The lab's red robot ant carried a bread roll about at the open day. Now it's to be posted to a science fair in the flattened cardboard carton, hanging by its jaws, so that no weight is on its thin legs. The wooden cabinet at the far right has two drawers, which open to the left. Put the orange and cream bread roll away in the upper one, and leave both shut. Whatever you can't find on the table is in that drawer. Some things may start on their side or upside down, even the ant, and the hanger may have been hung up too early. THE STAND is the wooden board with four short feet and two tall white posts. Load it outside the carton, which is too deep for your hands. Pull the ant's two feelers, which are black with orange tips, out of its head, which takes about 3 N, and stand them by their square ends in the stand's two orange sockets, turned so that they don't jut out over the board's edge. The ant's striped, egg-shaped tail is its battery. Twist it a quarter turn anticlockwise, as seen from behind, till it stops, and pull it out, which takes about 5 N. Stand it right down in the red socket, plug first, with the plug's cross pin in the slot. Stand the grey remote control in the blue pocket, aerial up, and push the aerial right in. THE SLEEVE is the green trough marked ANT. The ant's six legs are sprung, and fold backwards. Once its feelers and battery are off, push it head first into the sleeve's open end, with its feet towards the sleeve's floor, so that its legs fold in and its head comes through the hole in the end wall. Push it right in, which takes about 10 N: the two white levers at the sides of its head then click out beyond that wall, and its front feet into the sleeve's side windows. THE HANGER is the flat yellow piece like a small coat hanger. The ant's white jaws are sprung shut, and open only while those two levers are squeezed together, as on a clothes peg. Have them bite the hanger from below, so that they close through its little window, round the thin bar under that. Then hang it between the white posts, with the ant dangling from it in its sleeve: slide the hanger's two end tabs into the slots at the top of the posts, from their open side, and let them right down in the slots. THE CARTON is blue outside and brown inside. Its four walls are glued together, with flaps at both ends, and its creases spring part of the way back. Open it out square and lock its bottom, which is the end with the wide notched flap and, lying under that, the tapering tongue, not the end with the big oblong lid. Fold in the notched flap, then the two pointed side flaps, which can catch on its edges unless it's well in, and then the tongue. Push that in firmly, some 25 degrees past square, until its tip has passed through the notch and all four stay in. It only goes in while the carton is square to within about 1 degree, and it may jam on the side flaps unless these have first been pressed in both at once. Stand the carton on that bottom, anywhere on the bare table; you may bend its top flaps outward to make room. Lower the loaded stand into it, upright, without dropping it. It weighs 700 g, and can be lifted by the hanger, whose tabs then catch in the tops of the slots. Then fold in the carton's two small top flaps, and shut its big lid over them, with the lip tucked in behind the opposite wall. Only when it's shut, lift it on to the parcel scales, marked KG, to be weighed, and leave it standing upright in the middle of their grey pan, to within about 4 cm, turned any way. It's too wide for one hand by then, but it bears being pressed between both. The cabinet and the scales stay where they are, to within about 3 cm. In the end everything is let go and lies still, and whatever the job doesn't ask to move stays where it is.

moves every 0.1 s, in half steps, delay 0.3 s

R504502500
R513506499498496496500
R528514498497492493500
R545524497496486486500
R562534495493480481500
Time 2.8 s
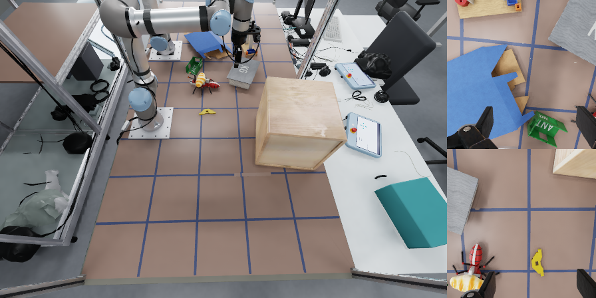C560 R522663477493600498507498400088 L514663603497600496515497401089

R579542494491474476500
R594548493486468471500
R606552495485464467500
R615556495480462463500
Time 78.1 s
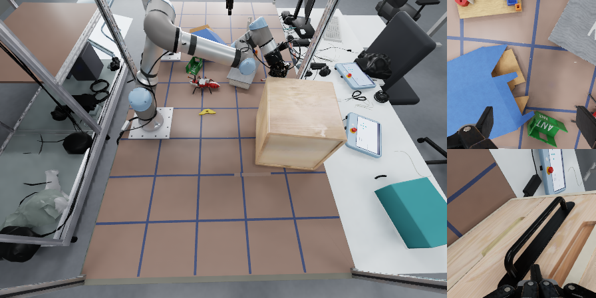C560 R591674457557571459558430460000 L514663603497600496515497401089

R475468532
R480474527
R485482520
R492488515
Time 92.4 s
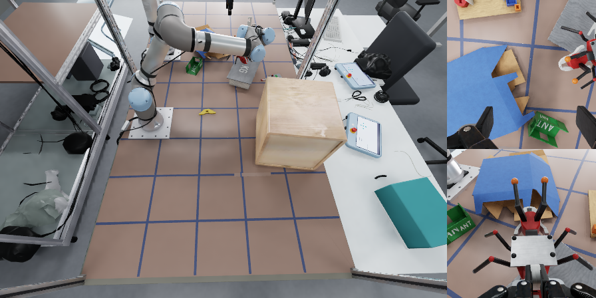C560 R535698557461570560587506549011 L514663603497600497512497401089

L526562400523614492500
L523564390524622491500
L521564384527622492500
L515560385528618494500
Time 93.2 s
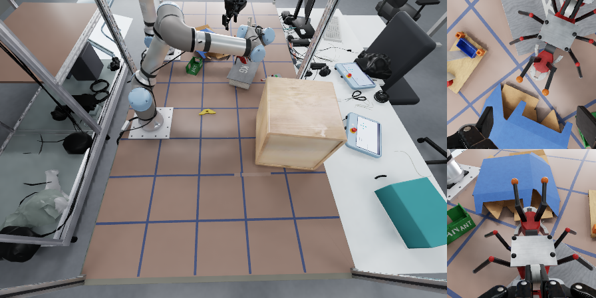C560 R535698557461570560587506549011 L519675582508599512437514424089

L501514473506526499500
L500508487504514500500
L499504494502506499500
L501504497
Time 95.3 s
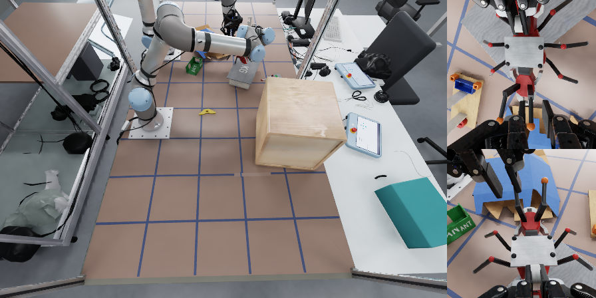C560 R535698557461570560587506549011 L520686573513598516415519451021

L503522505
L503520505
L502518504
L502516504
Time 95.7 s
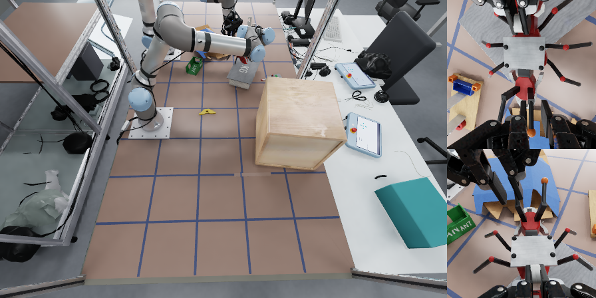C560 R535698557461570560587506549011 L520688573513598516415520451020

L504514503
L504514503
L504512503
L502512504
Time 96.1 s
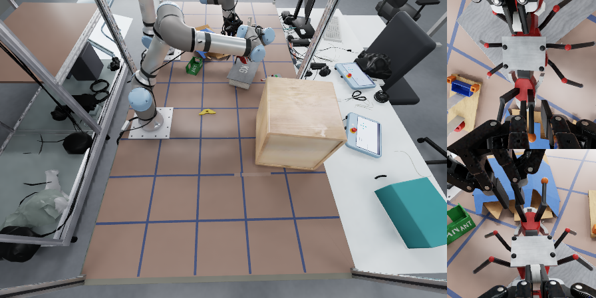C560 R535698557461570560587506549011 L520690574513598516415520451020

L502510504
L502508504
L502508504
L501508502
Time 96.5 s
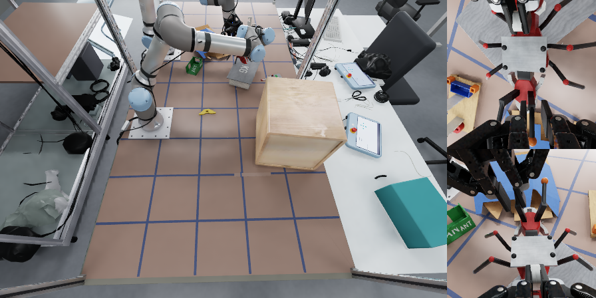C560 R535698557461570560587506549011 L521692574513598516415520451020

L501508502
L501508502
L501508502
L501508502
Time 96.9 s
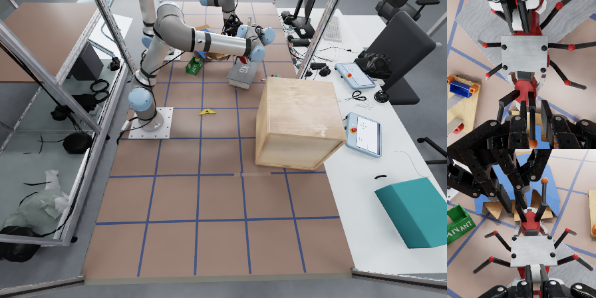C560 R535698557461570560587506549011 L521693574513598516415520451020

L501508502
L503508501
L503506501
L500504500
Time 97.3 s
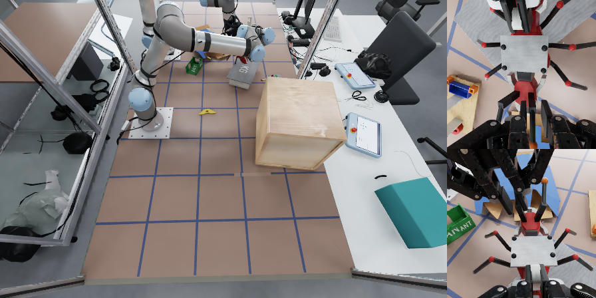C560 R535698557461570560587506549011 L521694574513598516415520451020

hold
hold
hold
hold
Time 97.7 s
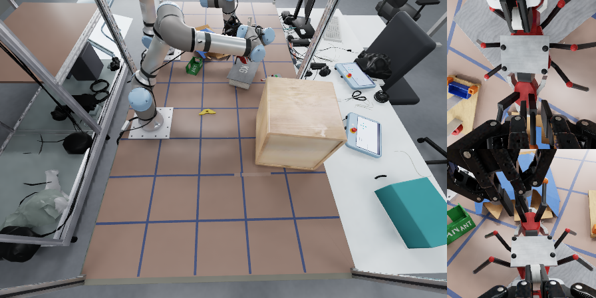C560 R535698557461570560587506549011 L521695574513598516415520451020

hold
L502500499
L503500501
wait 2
L503498501498500501481
L500498500498500501481
L500498500498500501481
hold
L500500500500500500493
L500500500500500500493
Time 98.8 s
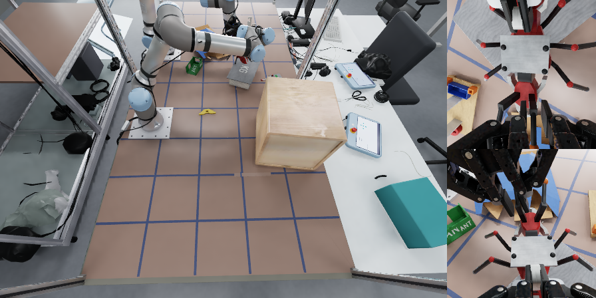C560 R535698557461570560587506549011 L521695575513598516415519451014

L500500500500500500493
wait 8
L499494498
L497488499
L497488499
L499488498
L499492498
L499494498
L499496498
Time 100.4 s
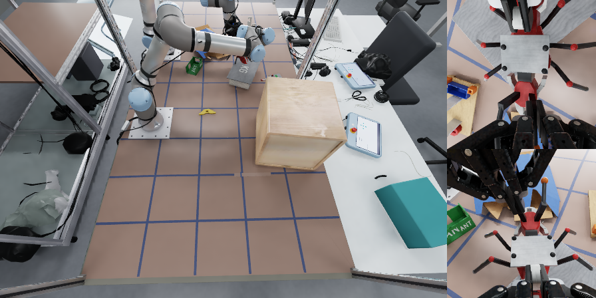C560 R535698557461570560587506549011 L521694575513598516415519451008

hold
hold
hold
hold
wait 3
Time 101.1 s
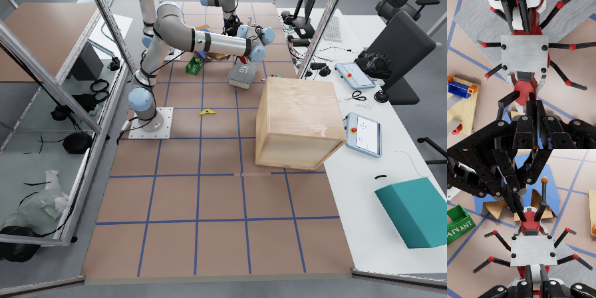C560 R535698557461570560587506549011 L521693574513598516415519451008

L500496500
L500490500503500501493
L500490500
L500490500
L498494501
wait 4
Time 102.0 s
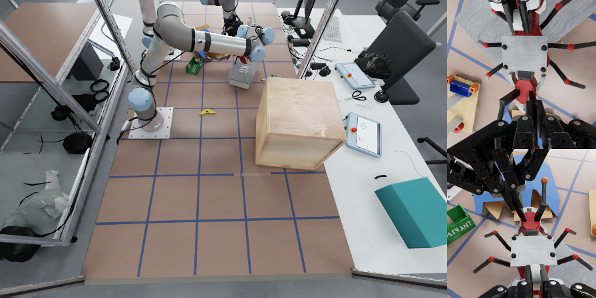C560 R535698557461570560587506549011 L521692574513598516415519451008

L498492501
L497482499
L496472497
L494466496
L493462494
L493462494
L496470495
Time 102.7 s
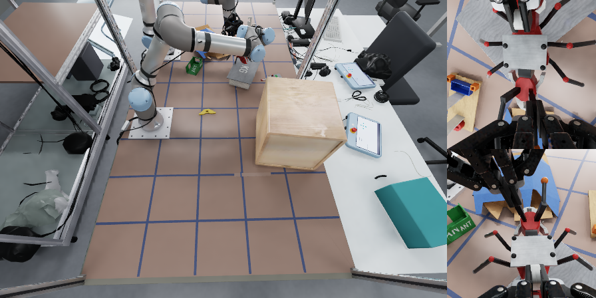C560 R535698557461570560587506549011 L521690574512598517415519451008

L496480497
L499488498
L500494500
hold
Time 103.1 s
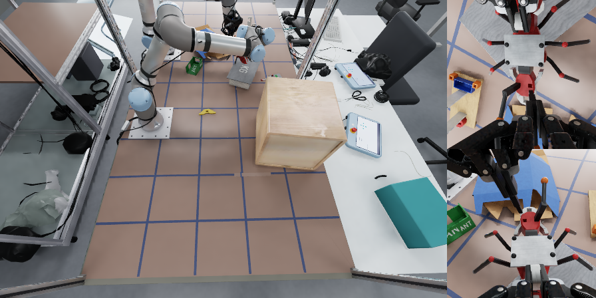C560 R535698557461570560587506549011 L520686574512598517415519451008

hold
hold
hold
L513478509498502496493
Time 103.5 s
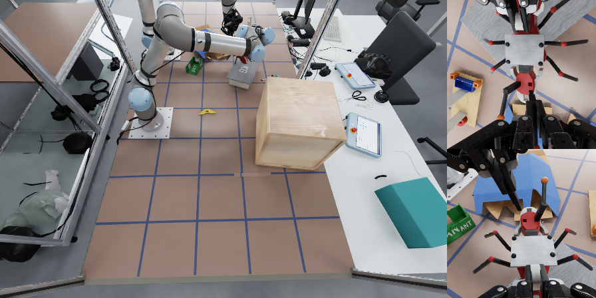C560 R535698557461570560587506549011 L520685574512598517415519451008

L537436527496504491493
L547416535497506488493
L541424531498504490493
L529446524498504492493
L516470515
L508486507
L504494503
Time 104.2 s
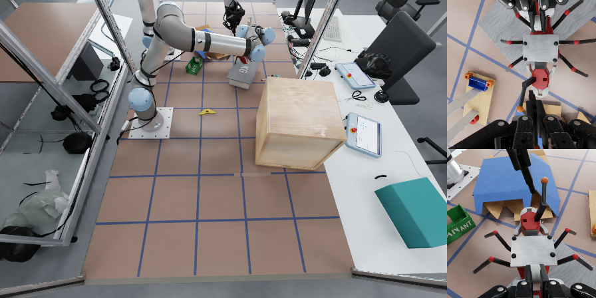C560 R535698557461570560587506549011 L524677577516597515415522453008

L503496501
hold
hold
hold
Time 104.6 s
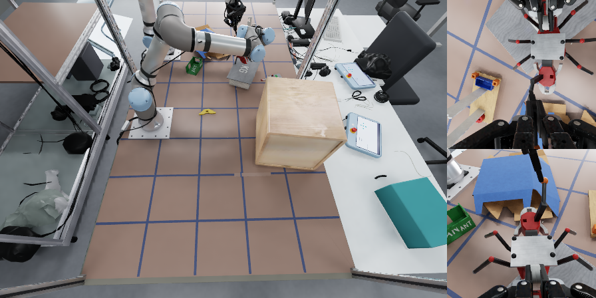C560 R535698557461570560587506549011 L526674578518597515415523453008

L510514507499502503493
L537546527500506509493
L573594561499514516493
L608650598498522525493
L632698635497528530493
L606668614496524524493
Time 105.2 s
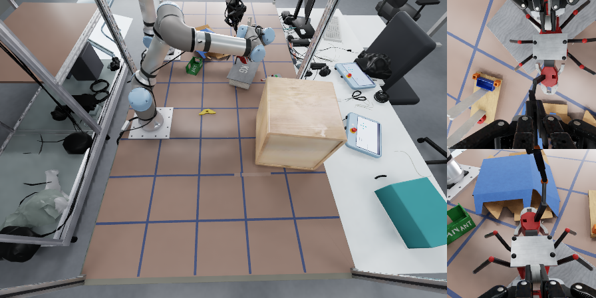C560 R535698557461570560587506549011 L527675579518597514414522454008

L604688632494526525493
L591694638491526524493
L568654612493520519493
L557650608491520518493
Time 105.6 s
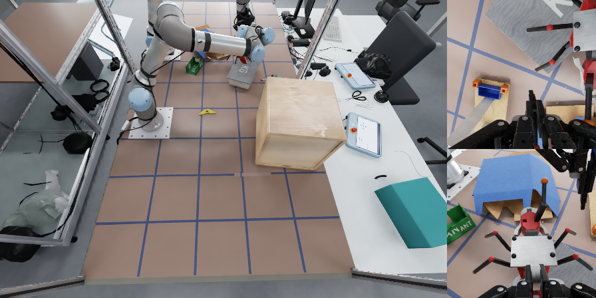C560 R535698557461570560587506549011 L541694592509599512408513463008

L541620587493514514493
L526586561493510510493
L516556539496506506493
L508532521
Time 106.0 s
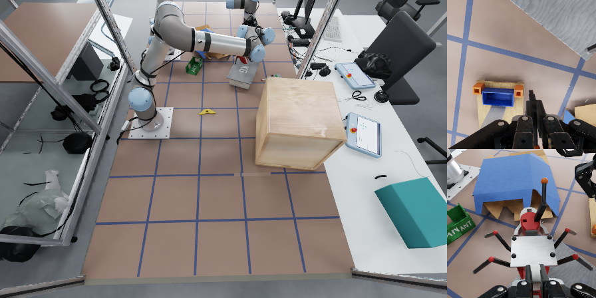C560 R535698557461570560587506549011 L550714606501600509404504471008

L502518510
L500512504
L499508503
L498506501
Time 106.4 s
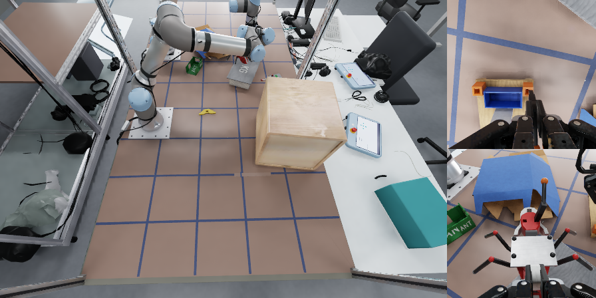C560 R535698557461570560587506549011 L553721612499600507403500474008

L497504499
hold
hold
hold
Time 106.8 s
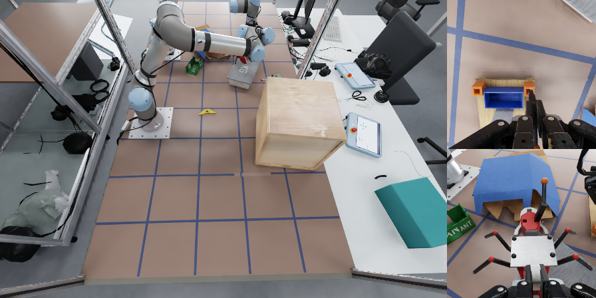C560 R535698557461570560587506549011 L553722613498600507403500475008

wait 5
L501500502
L502500504
L503502505
L503504507
L502504508497502499493
L503504507
L501506506
L500506504
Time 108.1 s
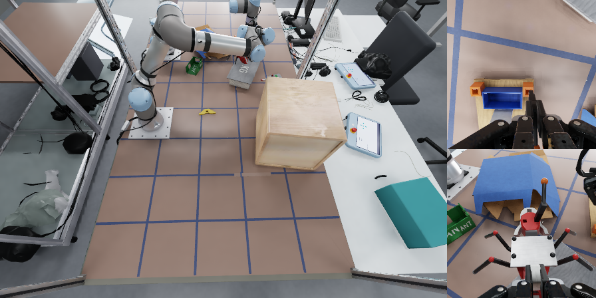C560 R535698557461570560587506549011 L553723613498600507403500475008

L500508504
L501508506
L501508506
L502508504
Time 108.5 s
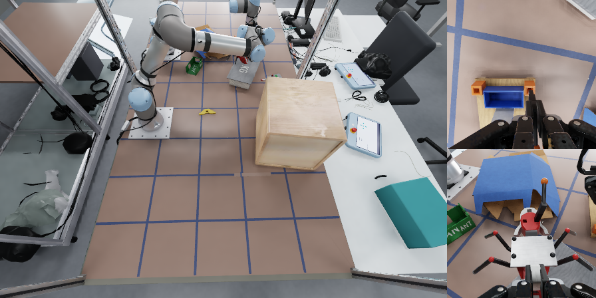C560 R535698557461570560587506549011 L553723614499600506403500475008

L502506504
L501504502
hold
hold
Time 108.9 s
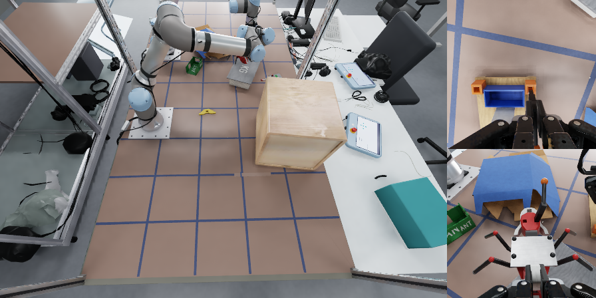C560 R535698557461570560587506549011 L553724614499600506403500475008

hold
L500504500
L500506500
L502506499
L500508500
L500508500
L500508500
L500508500
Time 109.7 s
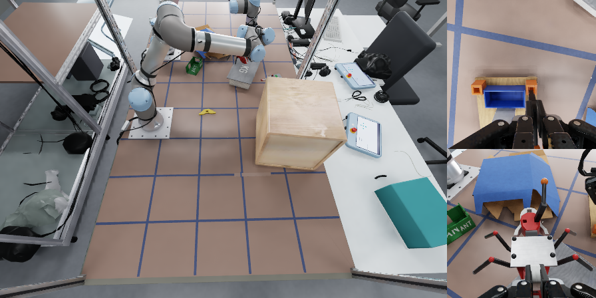C560 R535698557461570560587506549011 L554724615499600505403500475008

L500508500
L498506501
L497504499
hold
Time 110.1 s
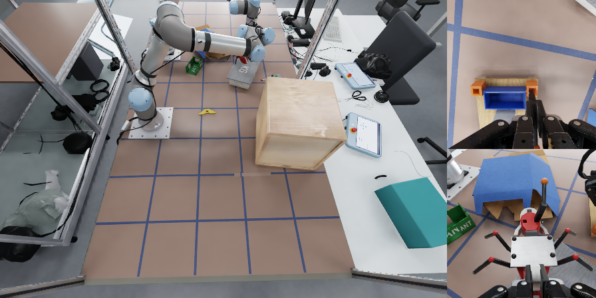C560 R535698557461570560587506549011 L554725615499600505403500475008

hold
hold
L500502500
L500504500
L500506500
L500506500
L500504500
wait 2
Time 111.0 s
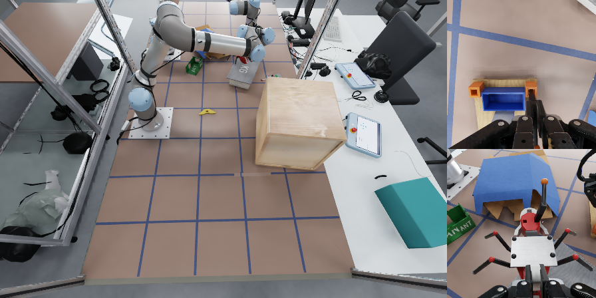C560 R535698557461570560587506549011 L554726615499600505403500475008

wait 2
L500502500
L500504500
L500506500
L500506500
L500506500
L500508500
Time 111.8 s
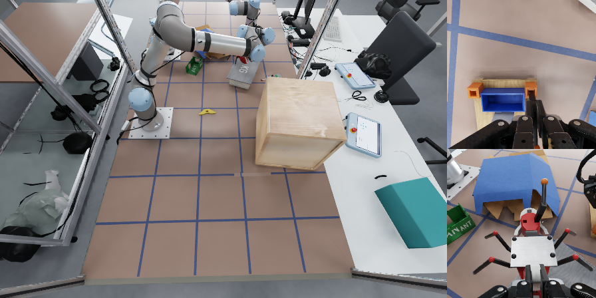C560 R535698557461570560587506549011 L554727615499600505403500475008

L500508500
L500508500
L500508500
L500508500
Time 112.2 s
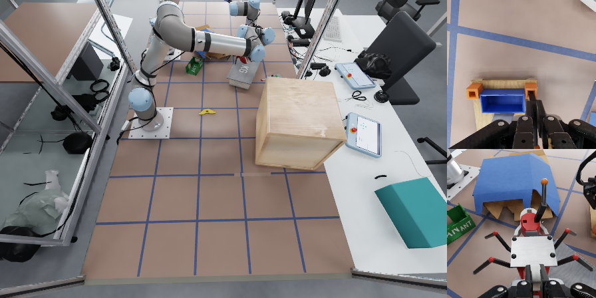C560 R535698557461570560587506549011 L554728615499600505403500475008

L500506500
hold
hold
hold
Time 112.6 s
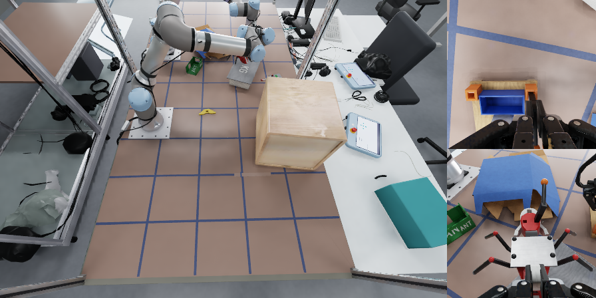C560 R535698557461570560587506549011 L554729615499600505403500475008

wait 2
L500500500498500501514
L500500500498500501512
L500500500498500501512
L500498500498500501512
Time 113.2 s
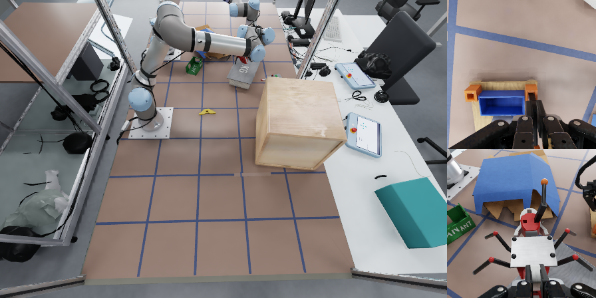C560 R535698557461570560587506549011 L554729615499600505403500475008

hold
hold
hold
hold
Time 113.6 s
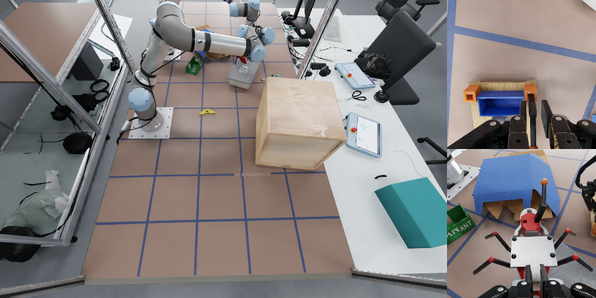C560 R535698557461570560587506549011 L554729615498600505403499475020

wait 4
L500488500
L499476498
L501464497
L501454497
L501460497
L501458497
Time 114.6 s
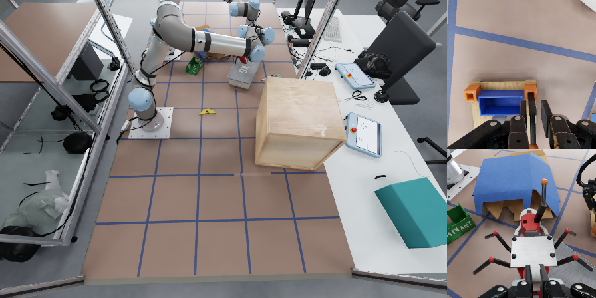C560 R535698557461570560587506549011 L554728615498600504403499475020

L501458497
L501454497
L501452497
L501460497
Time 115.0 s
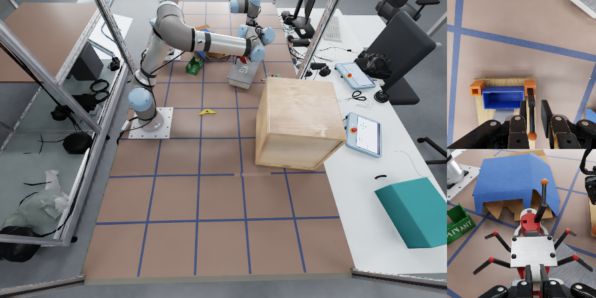C560 R535698557461570560587506549011 L554724614498600504403499475020

L501470497
L499480498
L500488500
L500492500
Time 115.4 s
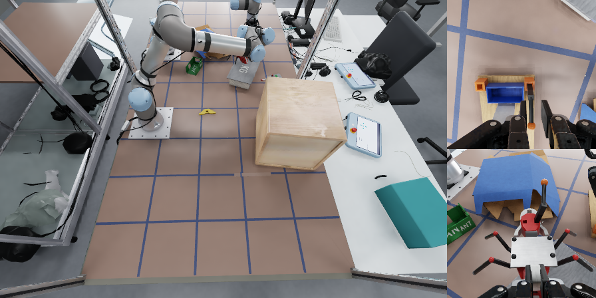C560 R535698557461570560587506549011 L554719614498600504403499475020

L500496500
hold
hold
hold
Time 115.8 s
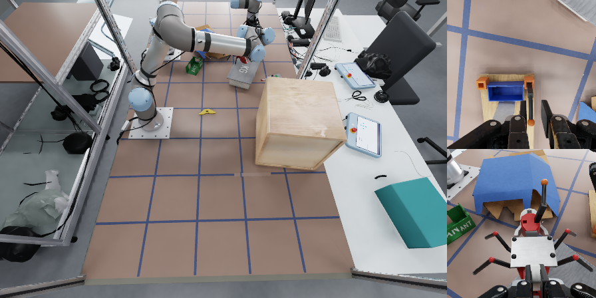C560 R535698557461570560587506549011 L554717614498600504403499475020

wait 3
L499496494
L494482478498496505500
L486462456493490510500
L475438428491486518500
L460414401487480524500
L447394381486476531500
L433376370488472535500
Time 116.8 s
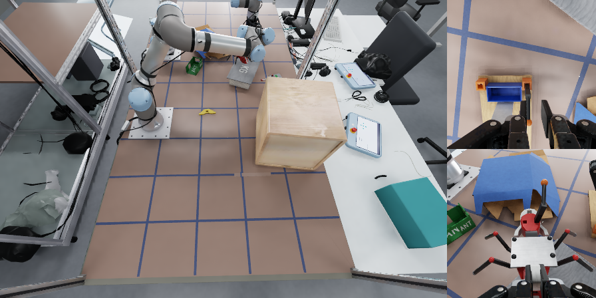C560 R535698557461570560587506549011 L553715612496600504404497474020

L419364366488470536500
L410360370491470537500
L409366381492472535500
L418382400495476531500
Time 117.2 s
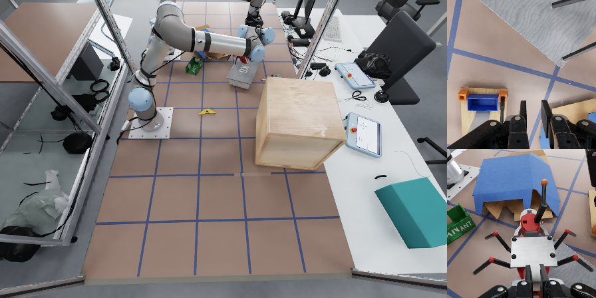C560 R535698557461570560587506549011 L547703599485599497407485465020

L434408425498482523500
L455440451499488516500
L473464471500494509500
L486482484
